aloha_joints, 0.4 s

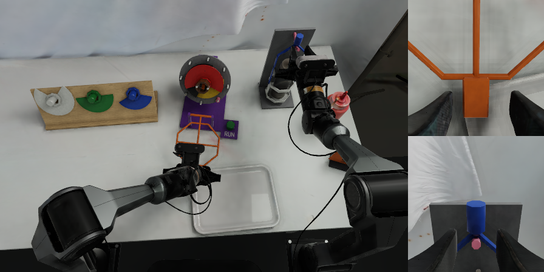R joints 6 101 -56 3 -38 -3, 518 -278 274, 100 2 -3, 2 -100 0, 34. L joints -57 107 -55 27 29 -72, 249 21 45, 38 -10 -92, -14 -99 5, 49. Camera -5 -8 871, 42 0 -91, -2 -100 -1
[-0.995, 1.859, -0.961, 0.474, 0.508, -1.253, 0.50, 0.100, 1.766, -0.977, 0.060, -0.663, -0.053, 0.34]

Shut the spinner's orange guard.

[-0.979, 1.875, -0.963, 0.480, 0.506, -1.239, 0.14, 0.100, 1.766, -0.977, 0.060, -0.663, -0.053, 0.34]
